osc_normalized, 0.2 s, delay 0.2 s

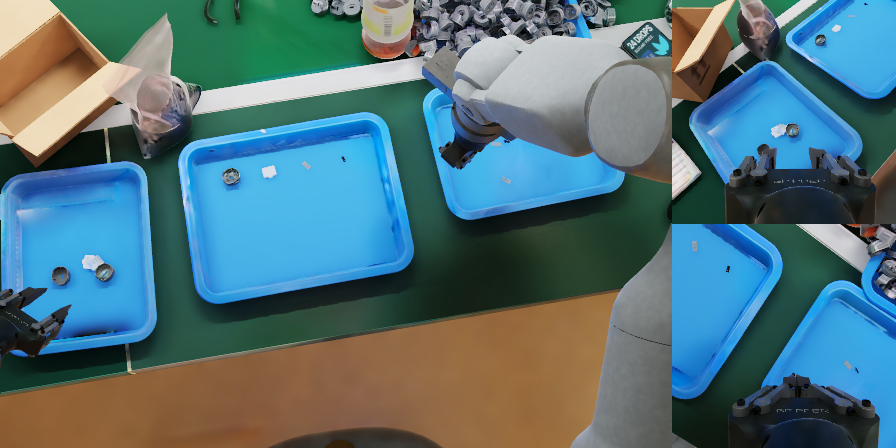R 504 -225 86, 4 -2 -100, 60 -80 4, 2. L 361 365 127, 47 -27 -84, -64 -76 -12, 40. Camera 90 12 1250, 28 -3 -96, -12 -99 0

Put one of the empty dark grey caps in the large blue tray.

[-0.004, 0.298, -0.097, 0.018, -0.005, 0.034, 1.00, 0.100, 0.067, -0.111, 0.145, 0.147, -0.182, 0.23]
